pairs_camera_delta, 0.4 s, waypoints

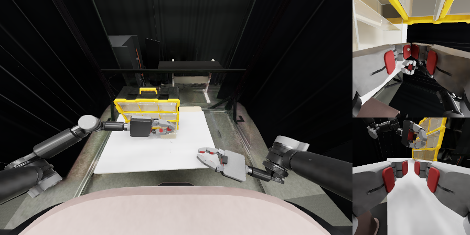R 140 228 631, -93 -24 26, 36 -70 62, 24. L -16 70 652, 93 7 37, 32 -67 -67, 9. Base. Camera 680, 0 -66 -75

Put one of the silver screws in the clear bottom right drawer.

R: position x=+0 y=+0 z=+0 rotation rx=-0.3 ry=+0.2 rz=-0.2 | L: position x=-4 y=-5 z=+6 grip=+1 | base forward=+0 left=+1 turn_left=+0.0
